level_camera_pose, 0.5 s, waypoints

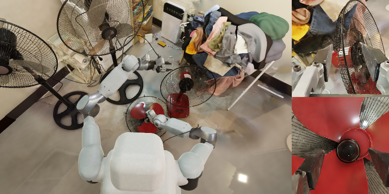R 37 1384 460, -29 88 38, 79 0 62, 64. L 183 853 646, 90 38 21, 14 21 -97, 41. Camera 1505, 1 90 44, 100 -1 0
R509846365471588538579500562064 L546713412590538521514521403041

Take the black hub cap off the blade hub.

R510846365471588538579500561064 L553714415590539522514521403041
